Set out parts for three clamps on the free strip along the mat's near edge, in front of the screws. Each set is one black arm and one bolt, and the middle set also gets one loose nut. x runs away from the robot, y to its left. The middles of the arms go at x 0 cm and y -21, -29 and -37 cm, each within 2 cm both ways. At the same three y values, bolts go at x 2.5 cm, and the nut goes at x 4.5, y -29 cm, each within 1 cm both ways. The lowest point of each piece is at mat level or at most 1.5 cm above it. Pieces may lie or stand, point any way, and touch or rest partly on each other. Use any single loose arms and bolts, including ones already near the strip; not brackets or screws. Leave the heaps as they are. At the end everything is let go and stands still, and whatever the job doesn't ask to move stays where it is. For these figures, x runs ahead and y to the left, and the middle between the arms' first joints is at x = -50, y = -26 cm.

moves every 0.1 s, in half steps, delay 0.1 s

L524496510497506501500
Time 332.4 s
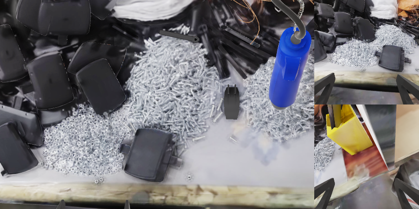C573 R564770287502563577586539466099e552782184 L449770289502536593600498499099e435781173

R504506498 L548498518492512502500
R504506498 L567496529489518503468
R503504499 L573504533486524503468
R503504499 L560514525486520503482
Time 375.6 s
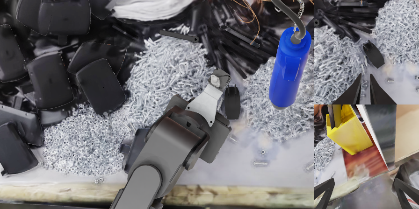C573 R564770287502563577586539466099e552782184 L495777326528584547584503446013e434752242

L498500518498492499500
L499500521500492500500
L499500521500492500500
L503500518500492500500
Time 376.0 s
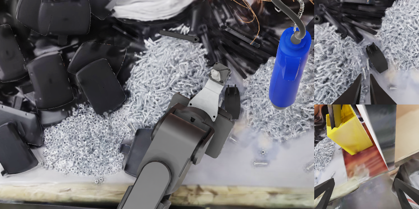C573 R564770287502563577586539466099e552782184 L495780328524585547587502451013e437752243

L501496514
L499492509
L496490510e494488510
L496490510e494488510
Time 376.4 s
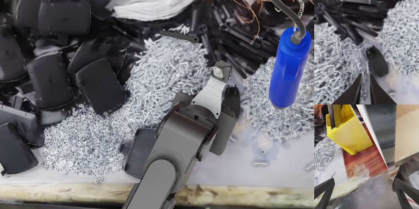C573 R564770287502563577586539466099e552782184 L496781329523585547588502453013e439752243

L495490509
L489492510
L489492507
L489494507
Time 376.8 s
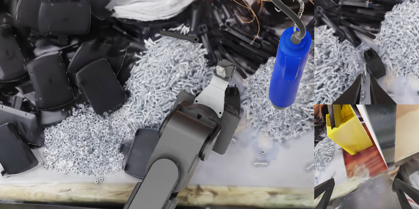C573 R564770287502563577586539466099e552782184 L497780329524585547588501453013e439751244

L489494507
L490496505
L490496505
L490496505
L490496505
L490494505
L491494506
L495496504
L498498503
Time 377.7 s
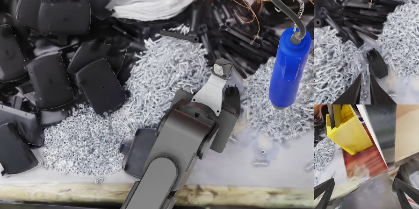C573 R564770287502563577586539466099e552782184 L496779330523585548589502454013e439751244

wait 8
L496510495497500501500
L494522491496500500500
L494530487493500500500
L497534482493500500500
L499530483
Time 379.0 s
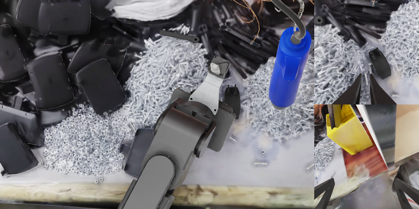C573 R564770287502563577586539466099e552782184 L495781330523585547589501454013e438751244

L500530481
L502526482494500501500
L500528481493500500500
L501530479
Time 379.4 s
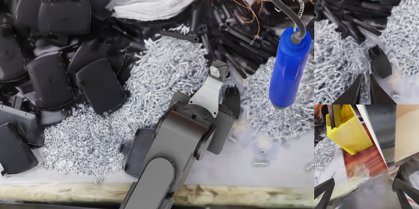C573 R564770287502563577586539466099e552782184 L495782329523586546589501454013e438751244

L501530479
L500528481494502501487
L500530481494502501487
L499524486
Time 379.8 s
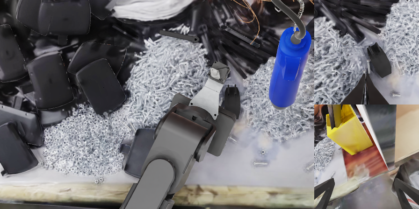C573 R564770287502563577586539466099e552782184 L495783329523586546589500454001e438752243

L499524486
L499524486
L499524486
L500500500499500502500
L499474516504500500500
L501458524507500500500
L501454529509500501500
L500454519507500500500
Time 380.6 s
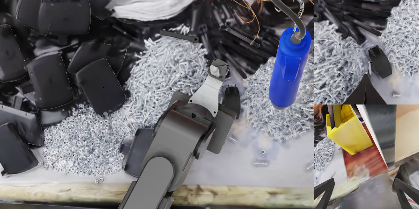C573 R564770287502563577586539466099e552782184 L495782330523586546589501454000e438751244

L500464504
L503478499
L502482501
L503486502
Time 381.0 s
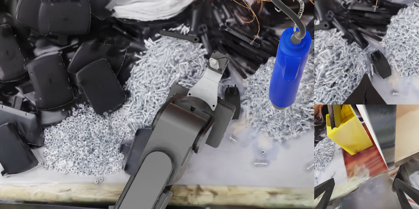C573 R564770287502563577586539466099e552782184 L494777331522585547589502454000e438749246

L502486504
L501488503
L501488503
L501488503
L501488503
L501488503
L501488503
L502490501
L502494501
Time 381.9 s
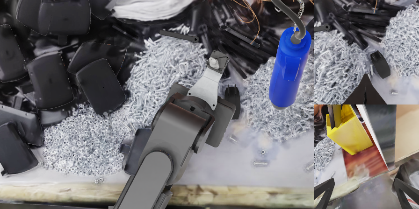C573 R564770287502563577586539466099e552782184 L495776331523585548589502454000e438749245

hold
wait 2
L502506497500494500514
L503510495500488500509
L511508493498490499507
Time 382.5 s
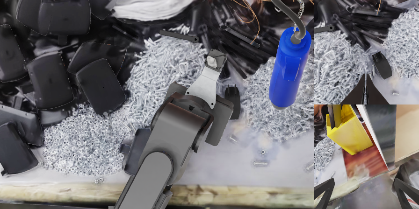C573 R564770287502563577586539466099e552782184 L493776332521584549590503457006e438749245

L517516487497492498500
L522518488499490497500
L522518488499490497500
L521512489
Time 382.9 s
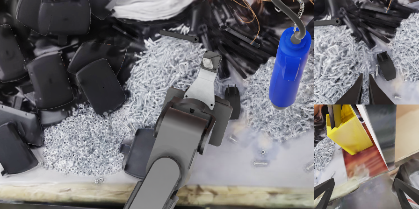C573 R564770287502563577586539466099e552782184 L493778332516585551594503466009e440751244

L519504493
L514500497
L514500497
L514502497
L514500497
L512502496
L512502496
L515502495
L512502496
L512502496
L514502497
L512502496
L512502496
L512502496
L512502496
L513502494
L512502496
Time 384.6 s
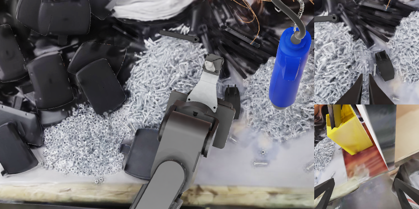C573 R564770287502563577586539466099e552782184 L494779331516585551594502467009e441752244

L509502496
L506500499
L506500499
L506500499
L506500499
L508506495498500499505
L508512495497500501505
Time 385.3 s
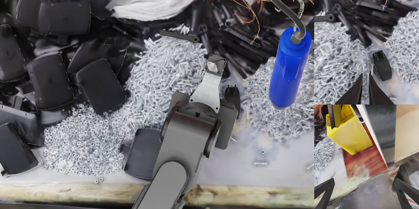C573 R564770287502563577586539466099e552782184 L495779331516585550594502467010e441752244

L506514494
L502516492
L499520490496500500500
L499518490
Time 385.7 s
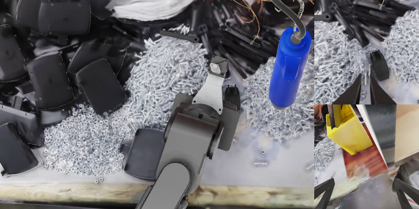C573 R564770287502563577586539466099e552782184 L496780330517585550594501467013e442752243

L499510497
L500504500
L501504498
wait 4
L500512496
L500520493496500500500
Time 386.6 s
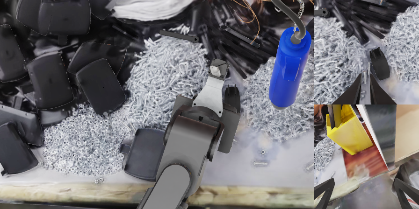C573 R564770287502563577586539466099e552782184 L496781329517585549594501467013e442753243

L497526489494500501500
L497526489
L497522489494500501500
L499520490
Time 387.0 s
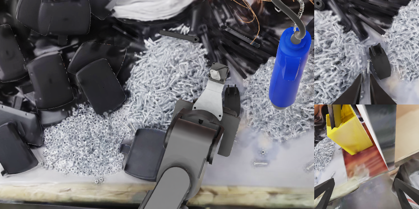C573 R564770287502563577586539466099e552782184 L496784328517586548594500467013e442754242

L498518492
L498518492
L498520492496500502496
L498520492
L498520492494500501488
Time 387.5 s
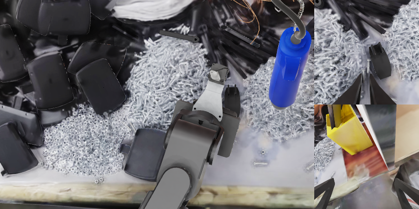C573 R564770287502563577586539466099e552782184 L496784328517586548594500467011e442754242

L498520492494500501491
L498520492
L499520490
L499520490
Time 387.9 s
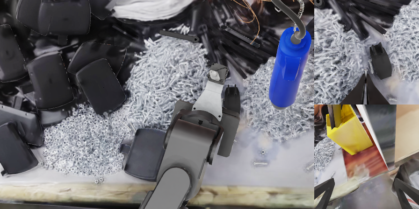C573 R564770287502563577586539466099e552782184 L496784328517586548594500467003e442754242

L499492506500500500498
L500466523506500501498
L499452532509500501498
L501446533509500501498e495468527
L501450522507500500498
L492464509506500501498
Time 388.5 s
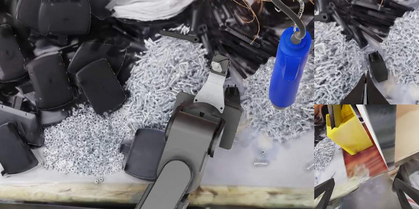C573 R564770287502563577586539466099e552782184 L497780331518585549594500466003e442751244

L491478504
L489480507
L489486507
L489486507
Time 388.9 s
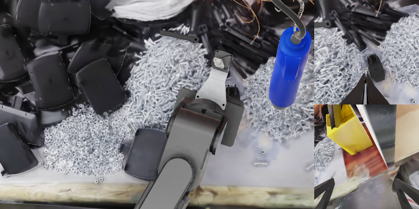C573 R564770287502563577586539466099e552782184 L497776331518585550594501466002e442751245

L487486506
L489486507
L489486507
L487488506
L489488507
L489488507
L487488506
L489488507
L489488507
L485488479
L484488453501498503498
L486500435
L492504434502498501498
L491504438
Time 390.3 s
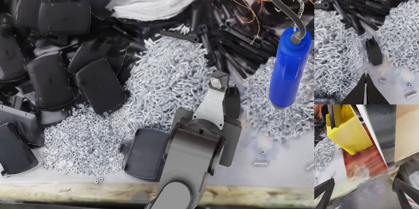C573 R564770287502563577586539466099e552782184 L496778321516586548595501468002e439755240

L495496459504500500498
L493498470504498500498
L490500475503496499498e477502491
L491506473e475500491
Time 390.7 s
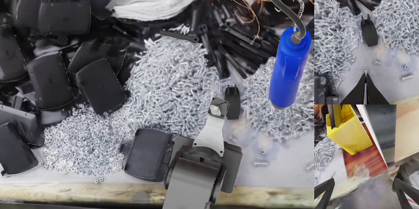C573 R564770287502563577586539466099e552782184 L496780312516586548595500470002e438760234

L488504481502500504498
L492500483
L493498489
L493500493
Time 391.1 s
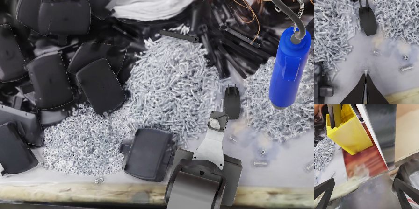C573 R564770287502563577586539466099e552782184 L496782308515587547596499471002e435761233

L488504497
L489508495e479492504
L489510495503498502498e478490505
L487500502
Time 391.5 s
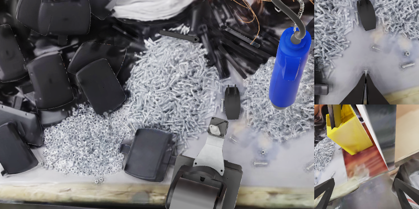C573 R564770287502563577586539466099e552782184 L496784307515587547596499471002e434762232

L492496502
L491496504
L491496504
L491494504
L491494504
L491494504
L491496504
L491496504
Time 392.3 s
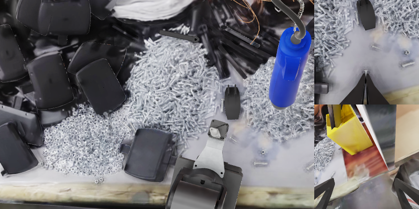C573 R564770287502563577586539466099e552782184 L496784306515586549596500471002e433761232

L492498502
L492496502
L492496502
L491498504
L492484514503498502498
L493470524506498501498
L493470524506500501498
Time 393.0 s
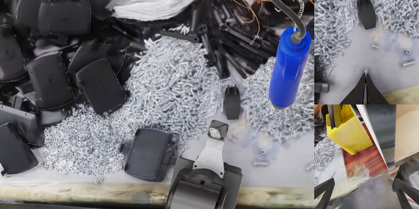C573 R564770287502563577586539466099e552782184 L496784306515586549596500471002e433761232

L489476521506500501498
L489494507
L488506500500498500498e482488506
L490508496e481488507
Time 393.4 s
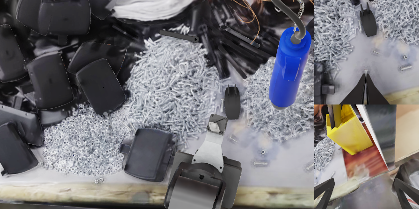C573 R564770287502563577586539466099e552782184 L496781308515585550596500471002e433759234

L488504500500500504498
L493498503
L494500501
L496500500
